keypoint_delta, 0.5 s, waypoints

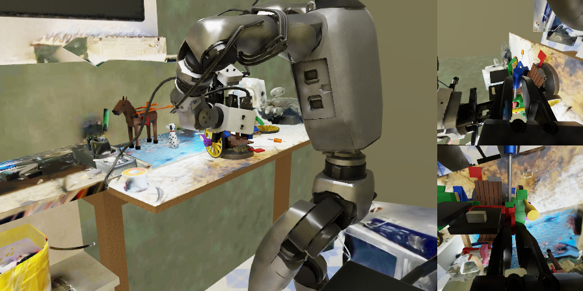R -3 176 904, 8 99 -8, -82 3 -57, 5. L 51 188 823, 58 26 77, -15 97 -21, 12. Camera 302, 0 29 96, 100 0 0

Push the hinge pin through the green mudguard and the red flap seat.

R501500499494500495502499501 L498500501497491505494513501
